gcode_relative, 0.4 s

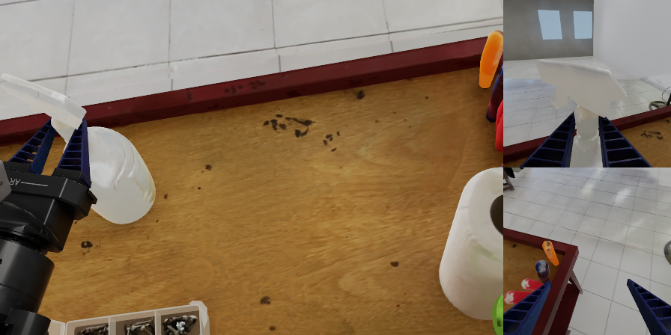R 432 -220 145, 78 12 -62, 15 -99 -1, 103. L 516 394 198, 89 -47 0, -46 -89 1, 31. Camera 67 190 796, 48 3 -88, -25 -95 -17

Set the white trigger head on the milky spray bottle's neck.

T2 G91 G1 X-0.1 Y0.0 Z-6.2 A0.0 B0.0 C0.0 S0.0
